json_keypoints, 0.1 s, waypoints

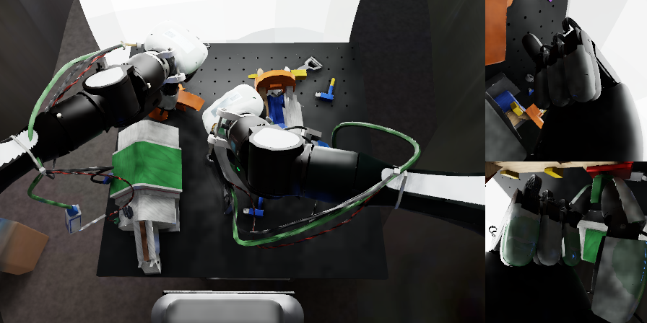R 405 17 87, -24 24 -94, -94 -30 16, 7, tips 40 87 66, 43 57 73, 23 76 1, 39 72 -12, 53 71 -25. L 559 149 68, -10 -22 -97, 91 -42 0, 49, tips 32 -110 78, 36 -38 86, 15 -76 10, 30 -76 -4, 44 -76 -15. Camera 144 0 700, 39 3 -92, 2 -100 -3
{"right": {"points": [433.7, -11.3, 200.3, 418.0, 21.2, 85.0, 392.3, 12.9, 89.5], "thumb": [40.4, 87.1, 65.6], "index": [42.9, 57.4, 72.8], "middle": [23.1, 75.8, 0.5], "ring": [38.8, 72.3, -11.8], "little": [53.2, 71.1, -24.9]}, "left": {"points": [571.2, 175.9, 184.6, 590.3, 134.6, 68.4, 527.6, 163.3, 68.3], "thumb": [31.9, -109.9, 77.5], "index": [35.7, -38.2, 85.9], "middle": [14.8, -76.4, 9.9], "ring": [30.5, -76.3, -3.8], "little": [43.9, -76.4, -14.8]}}

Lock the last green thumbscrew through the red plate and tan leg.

{"right": {"points": [461.3, -1.6, 194.7, 415.4, 21.9, 85.9, 399.2, 12.3, 92.5], "thumb": [40.5, 87.5, 65.7], "index": [42.9, 57.2, 72.9]}, "left": {"points": [570.2, 177.6, 184.0, 588.3, 136.2, 68.1, 528.5, 163.2, 67.7], "thumb": [31.9, -110.2, 77.6], "index": [35.7, -37.7, 86.1]}}
